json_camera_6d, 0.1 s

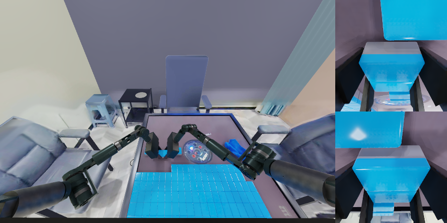R -11 307 832, -40 73 55, 0 60 -80, 51. L -56 307 832, 41 72 56, 0 -61 79, 51. Base. Camera 769, 0 -80 -61
{"right": {"position": [-0.011, 0.307, 0.832], "rotation": [0.916, 0.319, 0.242, 0.000, 0.604, -0.797], "gripper": 0.051}, "left": {"position": [-0.056, 0.307, 0.832], "rotation": [-0.912, 0.327, 0.247, -0.004, -0.609, 0.793], "gripper": 0.051}, "base": [0.000, 0.000, 0.000]}

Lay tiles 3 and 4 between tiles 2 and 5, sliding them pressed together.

{"right": {"position": [-0.011, 0.303, 0.837], "rotation": [0.916, 0.320, 0.242, 0.000, 0.604, -0.797], "gripper": 0.049}, "left": {"position": [-0.054, 0.304, 0.837], "rotation": [-0.911, 0.330, 0.248, -0.004, -0.608, 0.794], "gripper": 0.050}, "base": [0.000, 0.000, 0.000]}
